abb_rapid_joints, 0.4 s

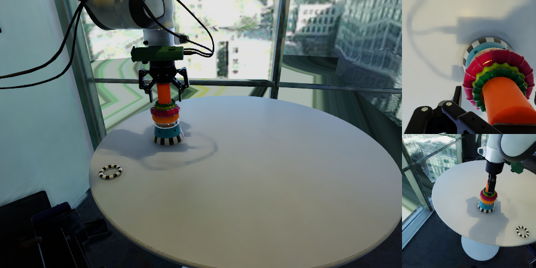R joints 17 21 5 -112 -2 133 -28, 575 219 133, 0 -1 -100, -79 62 0, 88. Camera 203 -435 410, 54 70 -47, 78 -62 -2
MoveAbsJ [16.6,21.2,4.6,-111.8,-2.4,133.2,-27.8], vmax, fine, tool0;
g_MoveTo 87.7;

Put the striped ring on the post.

MoveAbsJ [14.2,4.8,5.1,-135.5,-0.5,140.4,-31.9], vmax, fine, tool0;
g_MoveTo 87.6;
